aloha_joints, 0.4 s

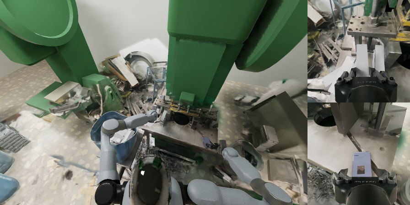R joints 4 -4 -75 95 83 -18 -5, 443 -544 66, 61 6 -79, 9 -100 0, 84. L joints 153 73 -98 -72 -135 23 -44, 713 -15 176, 61 -12 -78, -22 -97 -2, 36. Camera -69 -19 1238, 67 2 -74, 1 -100 -2
[2.668, 1.280, -1.709, -1.252, -2.358, 0.393, -0.766, 0.35, 0.070, -0.077, -1.303, 1.664, 1.447, -0.319, -0.085, 0.83]

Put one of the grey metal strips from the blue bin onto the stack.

[2.772, 1.402, -1.737, -1.081, -2.271, 0.503, -0.631, 0.24, 0.070, -0.077, -1.303, 1.664, 1.447, -0.319, -0.085, 0.84]
